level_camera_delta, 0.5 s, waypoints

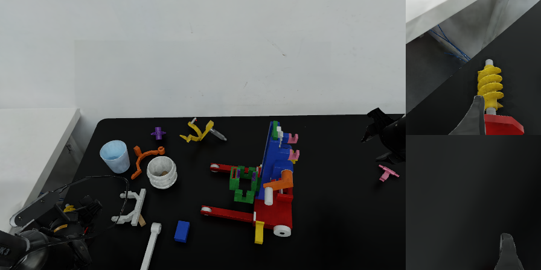R 387 476 382, -1 93 38, 40 35 -85, 43. L -329 537 263, -43 60 67, 77 -15 63, 75. Camera 635, -3 73 68, 100 4 0

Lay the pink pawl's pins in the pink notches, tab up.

R505504497500498497501 L508521480490502496501
